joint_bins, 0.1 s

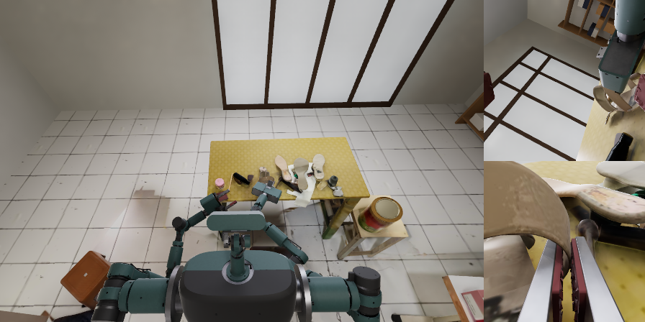R joints 161 -121 57 36 -65 -69 -93, 630 -189 61, 83 -41 -37, -44 -90 -1, 3. L joints -116 -112 100 -100 -77 55 155, 480 50 159, 46 -85 24, -23 -37 -90, 82. Camera -114 -27 1198, 63 1 -78, 0 -100 -2

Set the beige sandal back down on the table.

128 128 128 127 128 128 129 0 128 128 128 128 128 128 128 243
